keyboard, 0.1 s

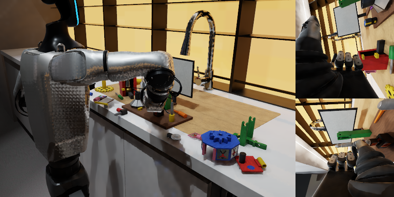R 37 281 861, 63 36 69, 69 13 -71, 6, tips -3 -85 138, -2 -107 139, 3 -82 91, 19 -84 92, 32 -91 85. L -133 223 1016, 93 -25 -26, 23 -14 96, 82, tips -13 51 139, -15 155 138, 6 89 85, 19 95 84, 32 100 78. Camera 378, 0 33 94, 100 0 0

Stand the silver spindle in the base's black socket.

R> f1 x6
